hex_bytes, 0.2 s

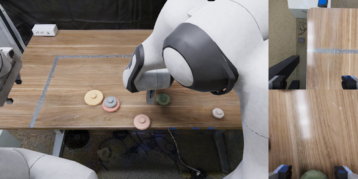R 81 720 552, 2 100 0, 13 0 99, 58. L -441 558 432, 0 100 0, -2 0 100, 77. Camera 781, 0 79 62, 100 0 0

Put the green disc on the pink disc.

7598178188017FE7AF434800800800800800800000
